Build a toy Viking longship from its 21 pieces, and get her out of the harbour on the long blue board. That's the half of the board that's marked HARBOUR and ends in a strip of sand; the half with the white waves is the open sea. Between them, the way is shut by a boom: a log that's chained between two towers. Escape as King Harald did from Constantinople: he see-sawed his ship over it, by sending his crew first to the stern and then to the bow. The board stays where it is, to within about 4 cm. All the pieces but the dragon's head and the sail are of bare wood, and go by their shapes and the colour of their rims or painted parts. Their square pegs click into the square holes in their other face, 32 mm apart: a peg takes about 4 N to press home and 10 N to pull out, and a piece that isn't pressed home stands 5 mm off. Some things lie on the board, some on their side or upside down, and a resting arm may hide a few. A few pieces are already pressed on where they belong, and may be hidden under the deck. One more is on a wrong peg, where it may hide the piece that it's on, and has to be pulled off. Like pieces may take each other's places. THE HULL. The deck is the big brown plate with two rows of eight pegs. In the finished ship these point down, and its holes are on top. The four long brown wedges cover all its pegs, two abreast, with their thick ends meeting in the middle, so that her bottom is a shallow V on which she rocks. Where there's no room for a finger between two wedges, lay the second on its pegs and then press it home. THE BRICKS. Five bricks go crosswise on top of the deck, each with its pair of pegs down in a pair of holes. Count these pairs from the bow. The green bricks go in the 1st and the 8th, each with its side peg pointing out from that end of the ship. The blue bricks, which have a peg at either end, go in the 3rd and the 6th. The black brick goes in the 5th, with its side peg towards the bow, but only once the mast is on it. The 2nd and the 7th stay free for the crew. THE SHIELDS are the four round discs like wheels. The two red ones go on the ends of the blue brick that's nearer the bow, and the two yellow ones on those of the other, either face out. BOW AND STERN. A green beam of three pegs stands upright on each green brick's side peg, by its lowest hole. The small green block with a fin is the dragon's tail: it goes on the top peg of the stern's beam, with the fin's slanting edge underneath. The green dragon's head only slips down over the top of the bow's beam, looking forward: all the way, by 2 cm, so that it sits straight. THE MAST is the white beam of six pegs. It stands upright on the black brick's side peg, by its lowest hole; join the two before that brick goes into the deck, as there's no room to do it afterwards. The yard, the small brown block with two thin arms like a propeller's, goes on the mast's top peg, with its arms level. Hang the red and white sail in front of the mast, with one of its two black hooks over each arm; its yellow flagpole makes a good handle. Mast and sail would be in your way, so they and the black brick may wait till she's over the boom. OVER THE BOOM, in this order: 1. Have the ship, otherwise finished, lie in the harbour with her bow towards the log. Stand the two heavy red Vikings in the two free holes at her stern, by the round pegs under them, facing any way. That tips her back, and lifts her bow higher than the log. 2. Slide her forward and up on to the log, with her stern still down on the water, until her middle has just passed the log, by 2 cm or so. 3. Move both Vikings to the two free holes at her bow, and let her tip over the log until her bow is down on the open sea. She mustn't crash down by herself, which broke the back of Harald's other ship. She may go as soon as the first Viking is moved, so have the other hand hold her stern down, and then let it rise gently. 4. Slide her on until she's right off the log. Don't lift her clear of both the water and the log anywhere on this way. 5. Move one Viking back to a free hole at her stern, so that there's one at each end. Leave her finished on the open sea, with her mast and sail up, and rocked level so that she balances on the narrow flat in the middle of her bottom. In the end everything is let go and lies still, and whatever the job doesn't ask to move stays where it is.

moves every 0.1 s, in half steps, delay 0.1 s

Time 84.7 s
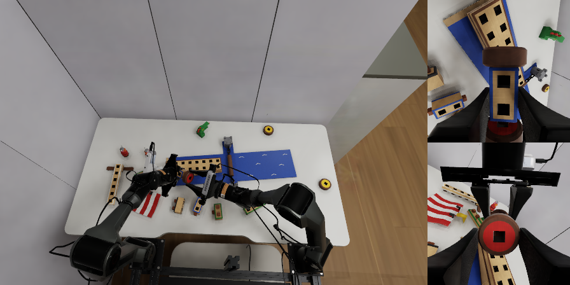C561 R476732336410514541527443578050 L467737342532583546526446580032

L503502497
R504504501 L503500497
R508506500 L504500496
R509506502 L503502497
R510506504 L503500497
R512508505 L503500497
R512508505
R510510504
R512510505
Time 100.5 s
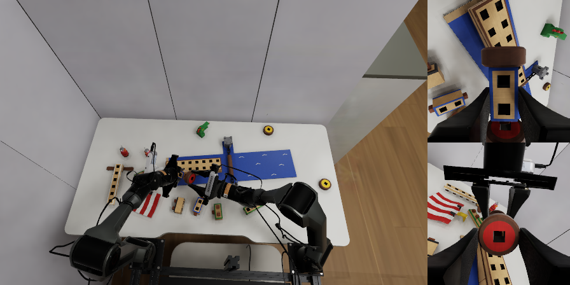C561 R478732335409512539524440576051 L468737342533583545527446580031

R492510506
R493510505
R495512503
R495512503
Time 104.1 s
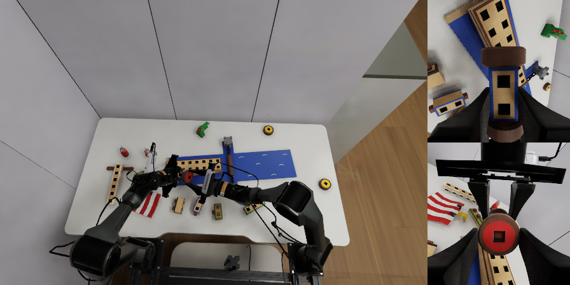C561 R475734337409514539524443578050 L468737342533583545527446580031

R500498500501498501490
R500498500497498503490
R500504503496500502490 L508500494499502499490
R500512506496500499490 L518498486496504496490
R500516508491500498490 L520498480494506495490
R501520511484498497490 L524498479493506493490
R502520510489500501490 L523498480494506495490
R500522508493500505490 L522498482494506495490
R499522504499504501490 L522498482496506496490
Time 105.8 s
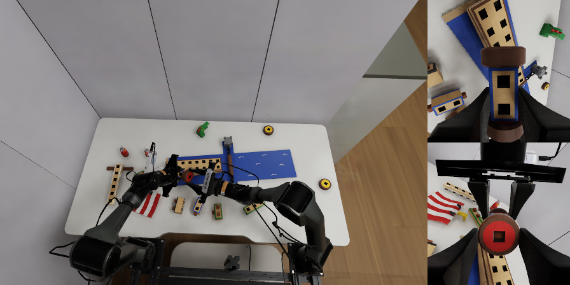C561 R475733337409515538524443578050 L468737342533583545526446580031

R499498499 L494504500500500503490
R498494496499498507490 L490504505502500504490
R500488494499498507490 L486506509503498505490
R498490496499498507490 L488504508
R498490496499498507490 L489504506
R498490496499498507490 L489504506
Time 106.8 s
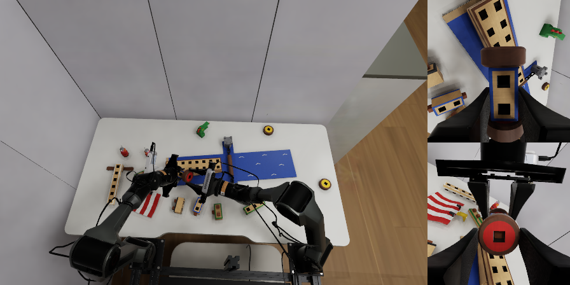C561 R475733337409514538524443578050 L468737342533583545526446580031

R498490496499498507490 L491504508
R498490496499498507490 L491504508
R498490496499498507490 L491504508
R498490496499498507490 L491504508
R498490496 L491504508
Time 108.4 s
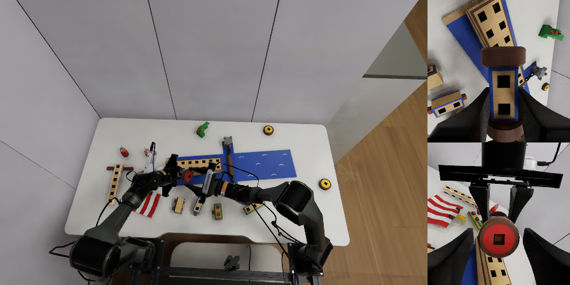C561 R475732337408511538524442577062 L467737342532583546527445579031

R524506494494502498500 L501504496
R546504485494502498500 L503502497
R575486503494510498500
R592464526494518498500
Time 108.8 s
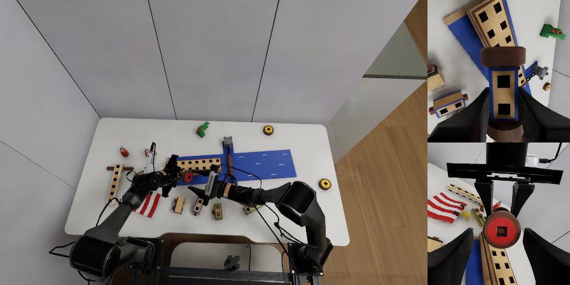C561 R479733334408514538523443579062 L467737342532583546528446579031

R603444565491530498500 L510500506499508504490
R606436592488540495500 L518500513496518510490
R613438598484544494500 L535502523496538523490
R622442595481548494500 L547500531498556533490
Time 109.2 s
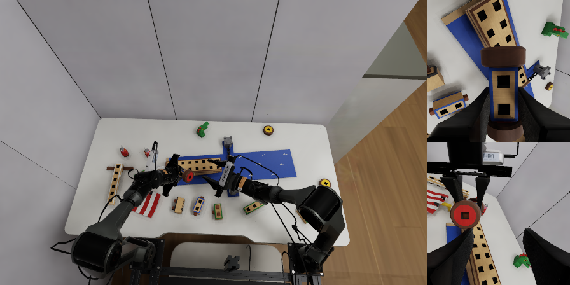C561 R495723344416516551535444575062 L469738343532585543532448579031

R632442583479550497500 L553506537497566540490
R640442574477552498500 L552512538497570546490
R646442558477552501500 L552518538497570548490
R651446546476552503500 L549520538499568550490
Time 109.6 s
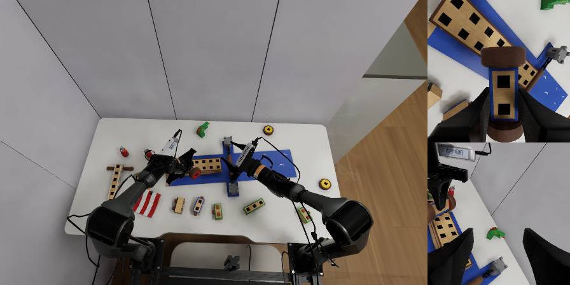C561 R516712357432523570553449568062 L477740349526592530567460562031

R650446530476550508500 L546522541499568552490
R651450517475550510500 L544524544499566552490
R626458505479542511500 L541528544500562554490
R602468497484536509500 L538530542502558552490
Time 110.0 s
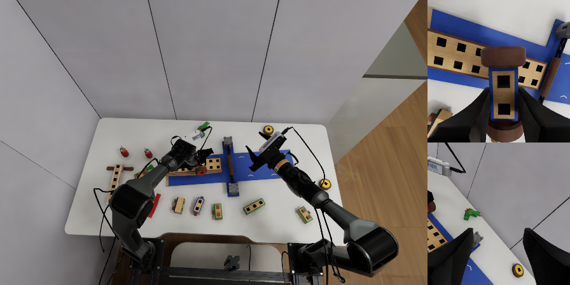C561 R541702362453530583571457556062 L486745357510597521594483531031

R559478499490522505500 L526538528501542538490
R528488501495510503500 L515546516501526525490
R513492504497506503500 L505530507501512514490
R507490504 L503510505502506507490
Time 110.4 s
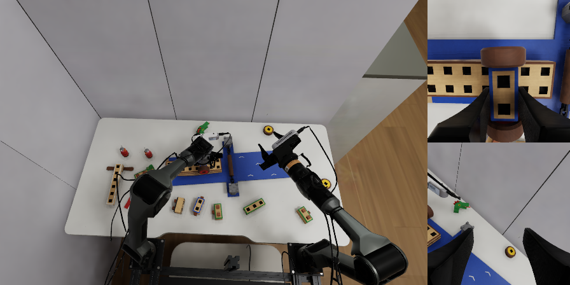C561 R550700361462534586578462550062 L490754360495598520600503509031

R506490505 L503494505
R506490505 L505490507
R504492504 L505490507
R503494503 L505490507
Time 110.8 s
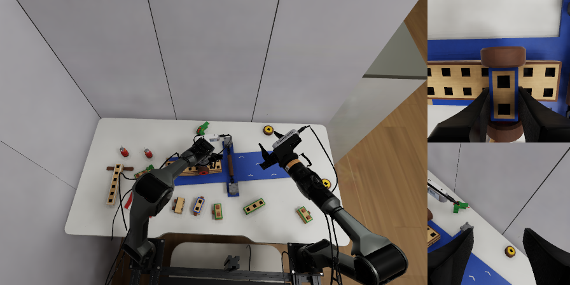C561 R550700361462534586579463549062 L490755361494598519600505508031

R501496501 L504492504
L501494501
hold
hold
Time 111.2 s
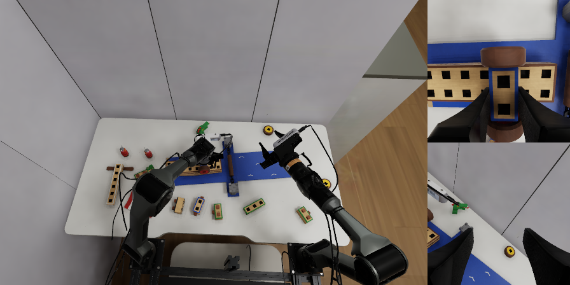C561 R551699361463534586579463549062 L490754361494598521600505507031

hold
L498500496
L498502496
L500504494
L498506493
L498508493
L498508493
L500510494
L500512497
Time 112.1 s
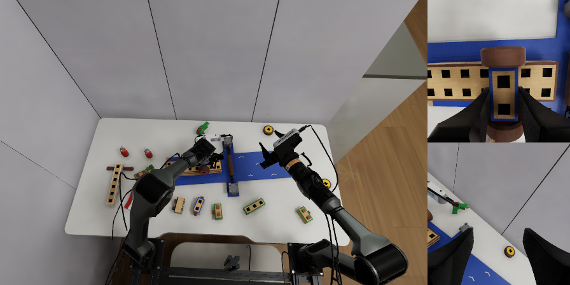C561 R551699361463534586579463549062 L490755361493598521600505507031

L505514497499500507490
L511518497499500516490
L514520496498500523490
L513516498497498527490
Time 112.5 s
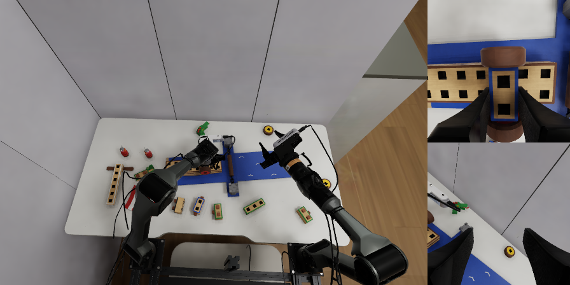C561 R551699361463534586579463549062 L492756361490597522599509505031

L504514498497498519490
L499512499498496511490
L493508499499496504490
L493506499
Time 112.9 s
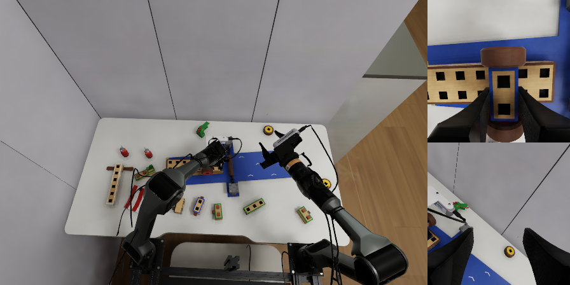C561 R551699361463534586579463549062 L494758361481596521598518505031

L494506498
L494506498
L494506498
L494506498
L494506498
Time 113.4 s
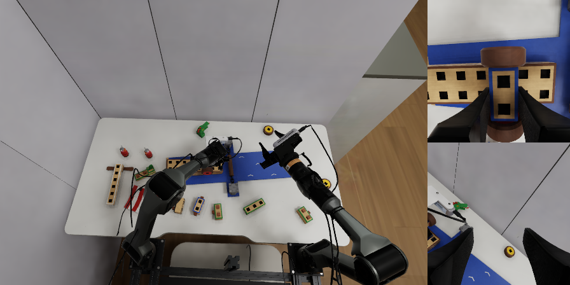C561 R551699361463534586579463549062 L494758361481596522598518506031

L497506497
L497506497
L497506497
L497504497
L497504497
L497504497
L497504497
L497504497
L497504497
L497504497
L499504499
L499504499
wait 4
L497500497
L496498496
L494498495
L491496492
L491496492
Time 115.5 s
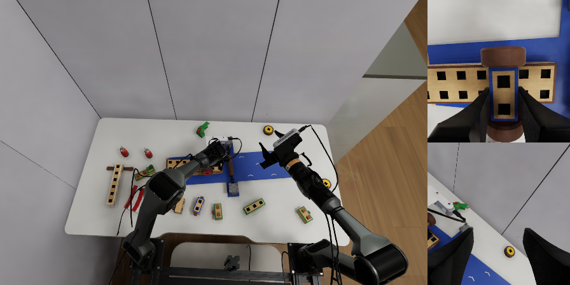C561 R551699361463534586579463549063 L493758361480596521598519506031

L496492496
L501488501
L504490501
L506490502
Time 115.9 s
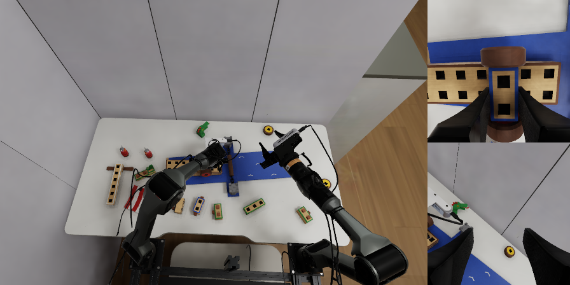C561 R551699361463534586579463549063 L492759360479596521598520506031

L504492504
L504492504
L504490504
L506490502
L504490504
L504492504
L504492504
L504492504
L504492504
L504494504
L503494503
L503494503
L503494503
L503496503
L504496501
L504496501
L503496503
L503496503
L503496503
L503498503
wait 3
L503504500
L503508500
L494522492495500503490
L484534485492498506490
L477550474486498509490
L470564465481496512490
L467568462480496514490
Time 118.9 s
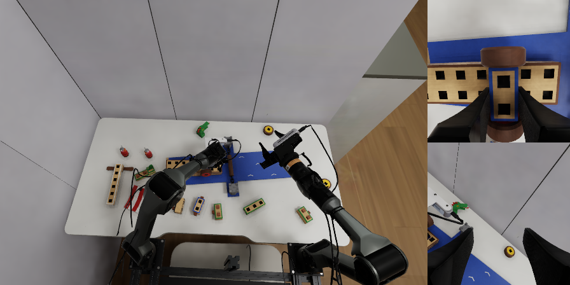C561 R551699361463534586579463549063 L492759360479596520598520506031

L464572460478496515490
L465570461480496514490
L467566462480496514490
L483532480491498508490
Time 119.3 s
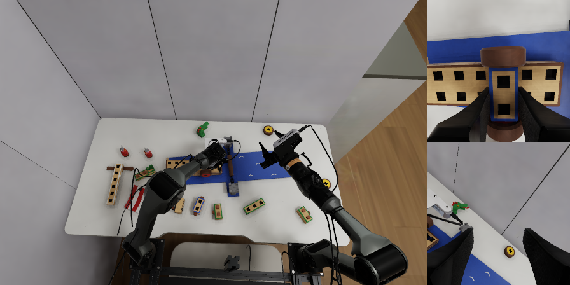C561 R551699361463534586579463549063 L492760360479596520598520506031

L499504499500502500490
L500500500503502500490
L502496504503502500490
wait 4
L497500500500500500514
L497500500500500500512
L500500500500500500508
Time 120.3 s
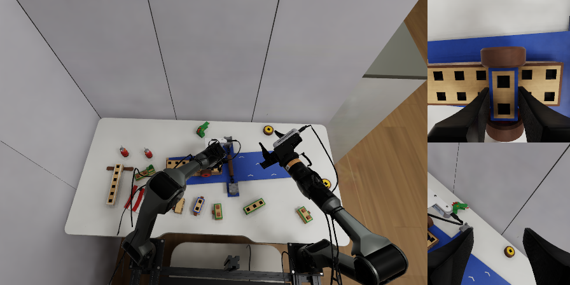C561 R551699361463534586579463549063 L492760360479596520598520506038

L499504499
L499506499
L499506499
R518522513494504489513 L504482493
R536542526486508480513 L509460490
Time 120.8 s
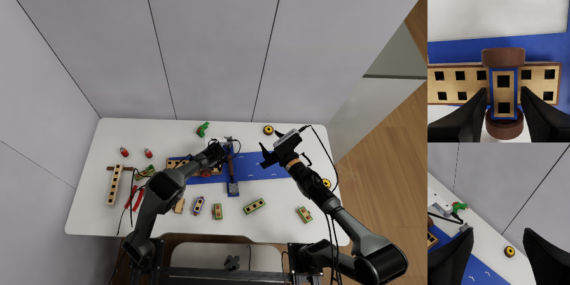C561 R551699362463534587579463548066 L492760360480596520598520506041

R570580541471514463506 L513438461500508497514
R596614548459518450500 L519426431500516494514
R620632540449518443500 L513450386501528490507
R631638528441516442500 L501480354498538487500
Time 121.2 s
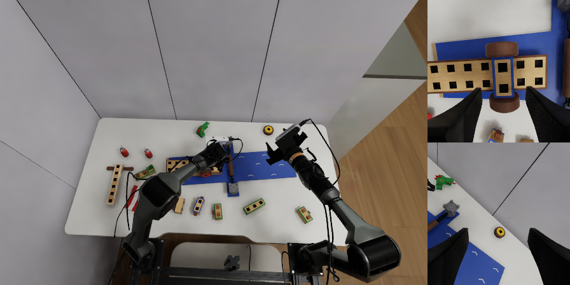C561 R563710368479552583576455547075 L494749355483596524598517501054

R637634509436512448500 L487508341498542485500
R640630493432512453500 L478518344499542483500
R642624473428508457500 L467528353499538483500
R641620456426510463500 L461536363499536483500
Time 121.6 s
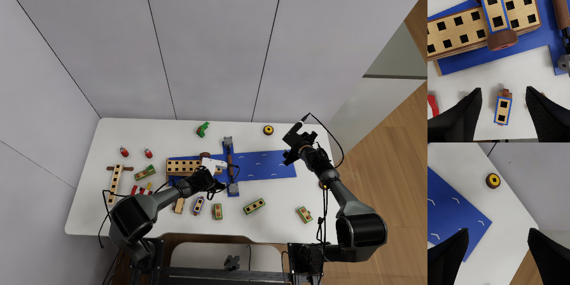C561 R586730370504580560567453558075 L490748329496596526597510478055

R642612434420506469500 L469548403499526486500
R641606420418504475500 L479554439498518490500
R634594400414502485500 L494538471498510493500
R627586388412502491500 L501520484498504496500
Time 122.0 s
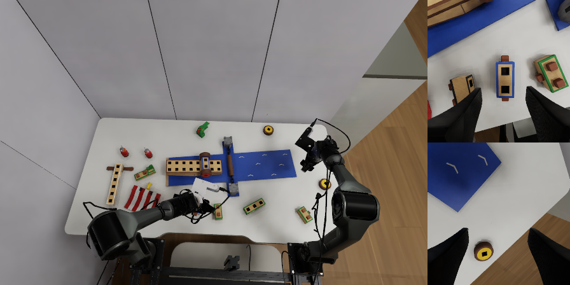C561 R609748361520596522564471571075 L484755314506597526594504465055

R596578401429500498500 L502508491
R568574418448500502500 L501504493
R535550451470498500500 L498504493
R515528474484498499500 L498504493
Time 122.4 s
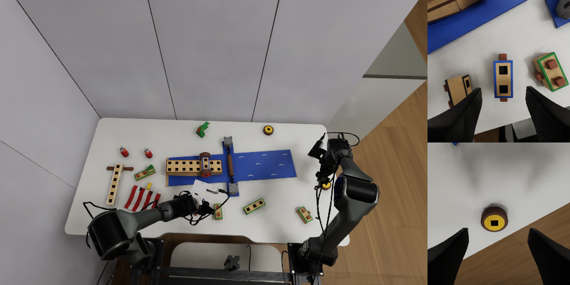C561 R624760347520597487566496575075 L484756314508596526593502464055

R506512487491498498500 L498504493
R504510490493498499500 L498504496
R504510490493498499500
R504508490493498499500
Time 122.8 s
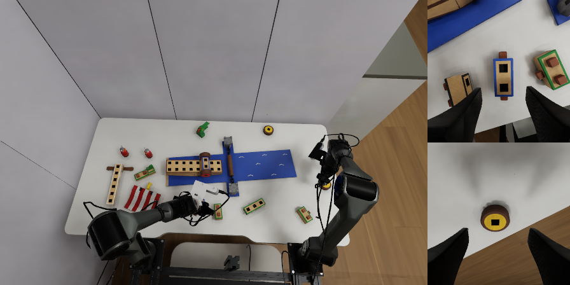C561 R625761347521597485565498576075 L484757313507596525593503463055

R502506491
R501504493
R501502496
hold
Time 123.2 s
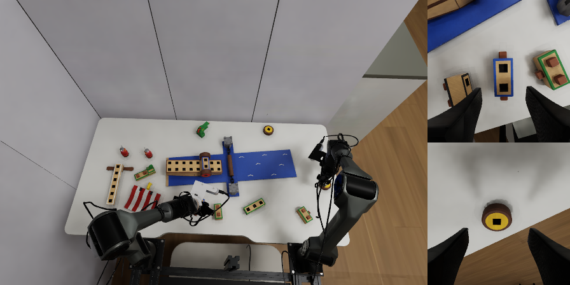C561 R626762346521596483565499576075 L484757313507596525593502464055

hold
R501518496 L502518504
R504536493 L503534508
R508548491 L503548511
R509554490499500499500 L502554515
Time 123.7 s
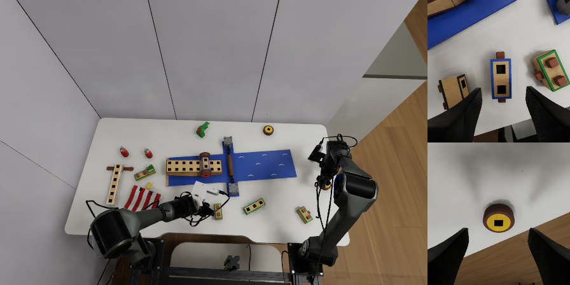C561 R626765344521596481564501577075 L485760313508597525593501463055

R509552492 L501552517
R509550492 L501550517
R505534494 L498534511
R504518496 L496518507
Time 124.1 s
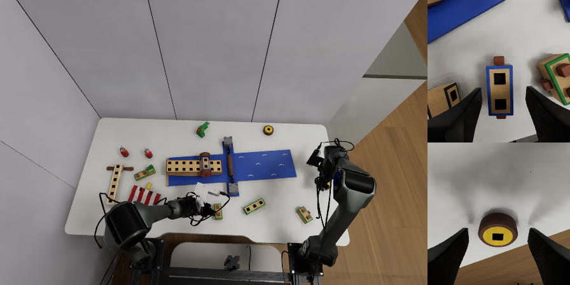C561 R628773344522596481563501578075 L486767315508596525593501463055

R500508497503502500462 L495508506500500503463
R500504497503502500462 L495506503500500503463
R500504497503502500477 L495506503500500503476
R500504497503502500488 L495506503500500503486
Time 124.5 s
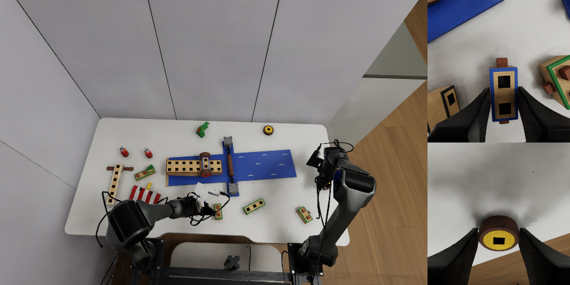C561 R628774343522596481563501578051 L486768315509596525593501463032

R498502496501502501489 L495504503500500503486
R500502494500502500489 L495504503500500503486
R500476494 L495478503
R500450497 L495450503
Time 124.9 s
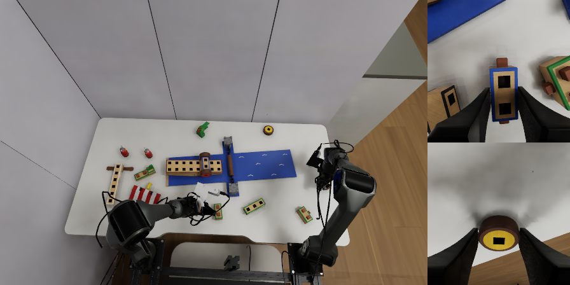C561 R628774343522596482563500578051 L486768315509596525593501463032

R481436534514492496490 L495422514504518501490
R462430573531482493490 L497406524507532498490
R427444615549468493490 L496412534514550499490
R402460640561460495490 L497420540520562499490
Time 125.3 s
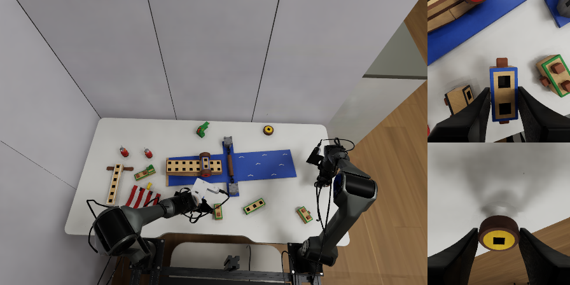C561 R625766347525596490560493580051 L484758318510596527588503453032

R381466640565456499490 L493426544526568501490
R367464628564458503490 L490426547531568501490
R353454610560458511490 L487424547537568504490
R346448598558458517490 L486420549540566506490
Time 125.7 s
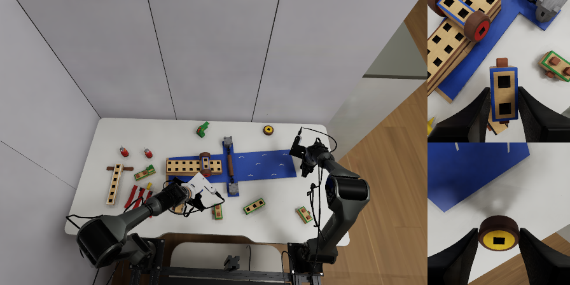C561 R606763367523594527540466585051 L481748324520592532565512425032

R336440579554458521490 L483416549546566509490
R331436564551458524490 L480412549549564511490
R326432545547458526490 L477408547553562515490
R325428531544458529490 L473406545558560519490
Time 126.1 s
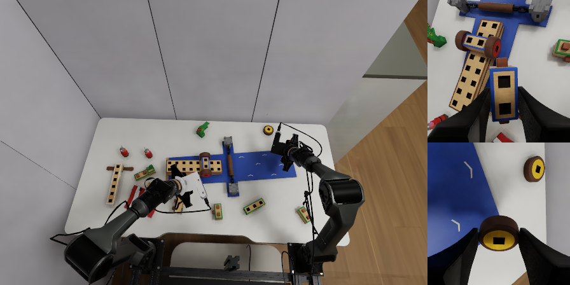C561 R580757378503584554526447581051 L476737331529586543532534411032

R324424512540458533490 L471406541559556523490
R323422497537456536490 L470406540561552528490
R326420479533456538490 L496422529548538521490
R327416466531454538490 L521438519536526513490
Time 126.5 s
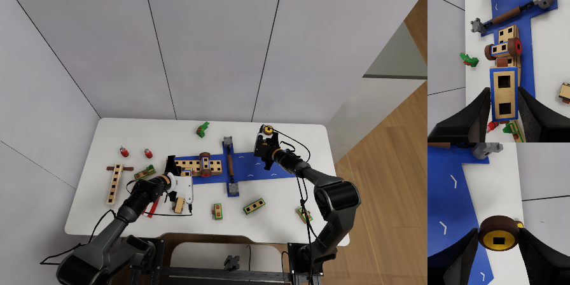C561 R553749379476570567518436574051 L471725337533575557497561421032

R333414447526454540490 L525456511522512506490
R338412436524454543490 L517468507513504501490
R347412420521454543490 L507474507508500497490
R352412408518454543490 L507476507507500495490
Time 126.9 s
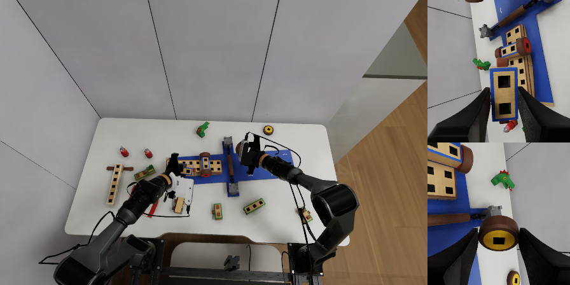C561 R527739370446554564514431571051 L473722338534572561487567427032

R364410395514452545490 L507476507507500495490
R372410386511452545490 L507476507507500495490
R387412380508452542490 L506480505507500495490
R397414378505454539490 L503486503
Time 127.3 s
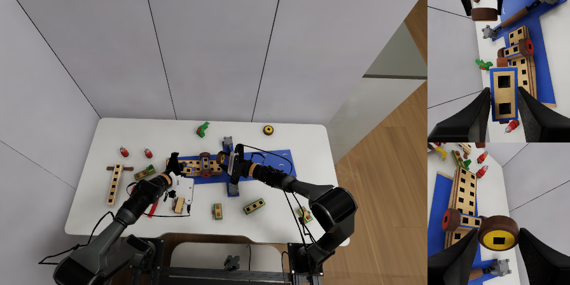C561 R505729353421537549511430570051 L473720339534570562488569428032

R410430412503466530490 L501494501
R419446444504478522490
R446460476504488514490
R469468496505496510490
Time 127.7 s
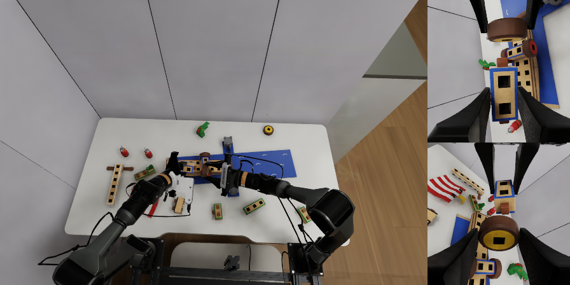C561 R492722338409526534507431572050 L473719339535569563489570430032

R483474504503500508490
R486476504505500507490
R488476505505500507490
R488476505505500507490
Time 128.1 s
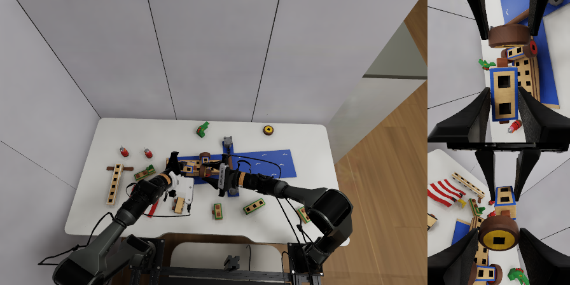C561 R490721338409525533508431572050 L473719339535569563489570430032

R490480505503500505490
R493486502
R497494500
R497498500
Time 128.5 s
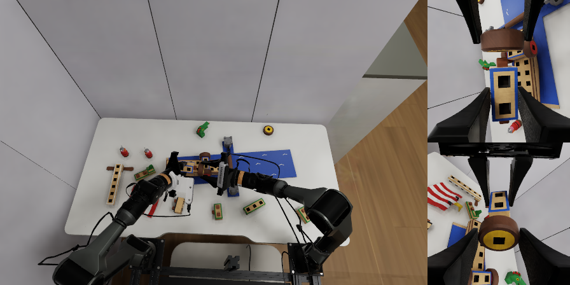C561 R489718338408522533509431572050 L473719339535569563489570430032

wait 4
R499500499503498500490
R497502497506498500490
R496502499507496501490
R494502500508496500490
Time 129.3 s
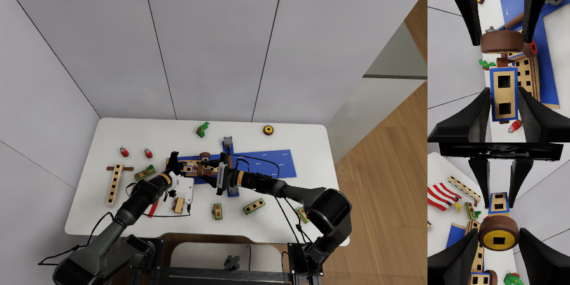C561 R488718338408521533509429570050 L473719339535569563489570430032

R494500500507498501490
R496500502507498501490
R493500502
R493498502
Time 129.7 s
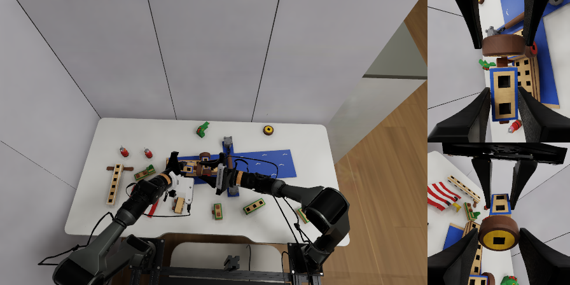C561 R487719338407520532508427568050 L473719339535569563489570430032

R492498503
R489498503
R490498502
R493498502 L504500498
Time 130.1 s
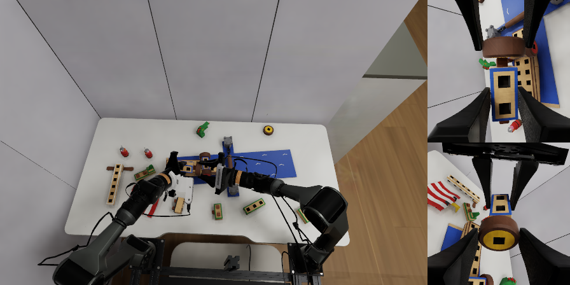C561 R487719339407519532508426567050 L473719340535569564489570430032

R494498500 L505500497
R494498500 L504500498
R494498500 L505500497
R496498499 L505500497
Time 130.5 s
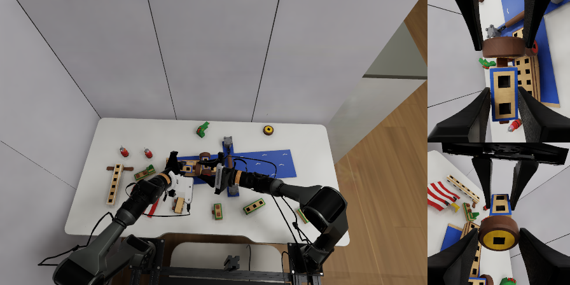C561 R486719339407519532508426567050 L473719340534569564489570430032

R496498499 L504500498
R496498499 L504500498
R499498501 L505500497
R504498504 L505500497
R503498508 L504500498
R503498511 L504500498
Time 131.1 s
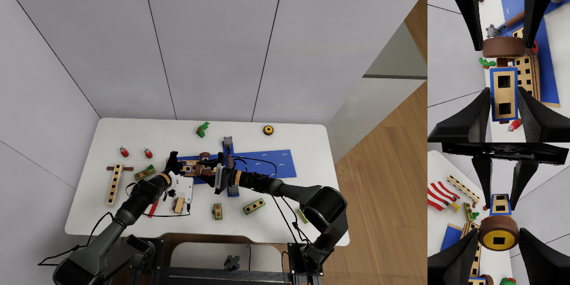C561 R486719339407519532508426567050 L473719340534569564489570430032

R503496511 L504500498
R502496513 L504500498
R500498508 L503500497
R497498500
